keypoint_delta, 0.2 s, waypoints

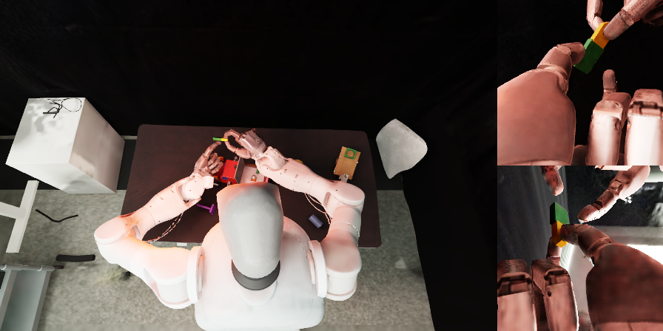R -95 971 517, -94 24 26, -4 67 -74, 6, tips -45 -86 191, -45 -99 193, -28 -77 96, -8 -81 90, 9 -89 81. L -130 1000 509, 63 -61 48, 30 76 58, 35, tips -54 71 196, -53 115 196, -29 79 95, -10 81 92, 9 88 82. Camera 1248, 0 92 38, 100 0 0

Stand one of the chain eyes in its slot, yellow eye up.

R500500500500504495501496504t500500500i500500500 L485474526528533484538524476t500501500i500499500
